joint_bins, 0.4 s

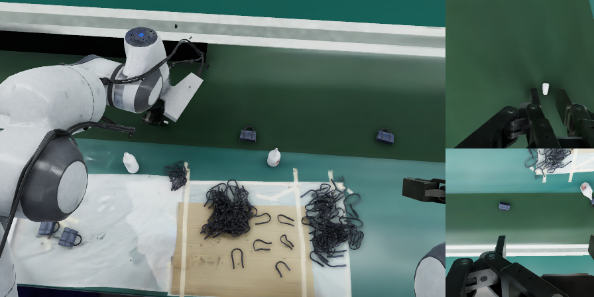R joints -4 -62 -7 -160 -3 126 -9, 350 -359 401, 47 0 -88, 0 100 0, 88. L joints -4 42 -6 -98 6 140 -82, 654 188 16, -1 -1 -100, -92 40 0, 24. Camera 95 -28 1019, 43 3 -90, 8 -100 0

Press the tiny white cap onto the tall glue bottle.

128 128 128 128 128 128 128 255 128 129 128 129 127 128 128 70
